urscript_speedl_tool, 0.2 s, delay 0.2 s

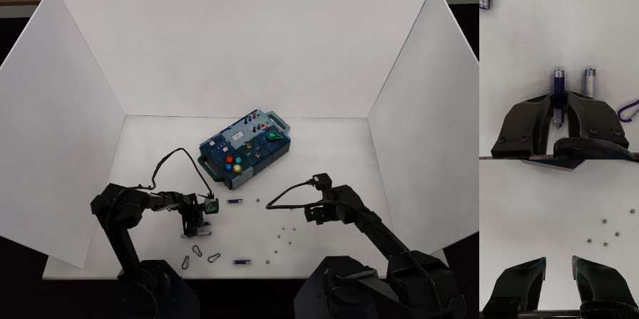R 256 928 323, 1 100 0, -98 1 -18, 29. L -167 1064 358, 26 97 -3, 9 -5 -99, 12. Camera 1078, -2 86 51, 100 2 0

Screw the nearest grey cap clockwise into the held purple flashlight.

speedl(in_tool([0.000, 0.000, 0.000, 0.00, 0.00, 0.00]), a=5) # right
rq_move(139) # right
speedl(in_tool([-0.001, 0.010, 0.004, -0.03, 0.00, 0.00]), a=5) # left
rq_move(151) # left
